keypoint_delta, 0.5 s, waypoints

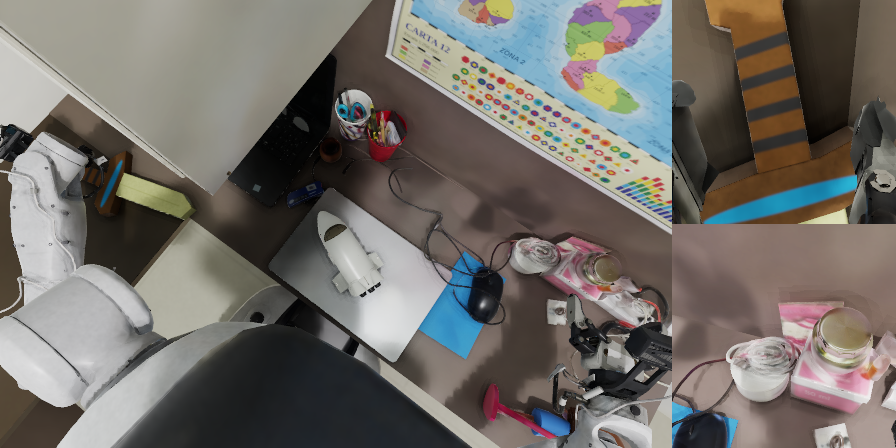R 455 599 -15, 33 26 91, 94 -2 -34, 120. L -608 787 299, -45 83 32, 53 -4 85, 75. Camera 856, 0 98 20, 100 0 0

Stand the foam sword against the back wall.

L473495516481511472511503466
